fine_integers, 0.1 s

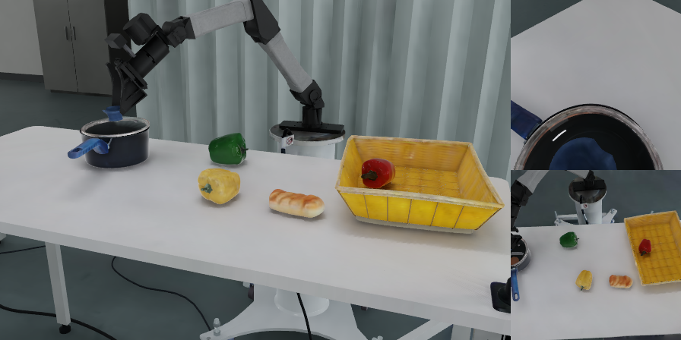R 432 -418 132, 59 -52 -61, -69 -72 -7, 74. Camera 1599 301 441, -90 -27 -34, -29 96 0
43182,-41832,13152,23942,-10143,12072,7400

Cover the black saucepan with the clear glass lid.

41580,-39849,15913,23733,-9433,11620,7397
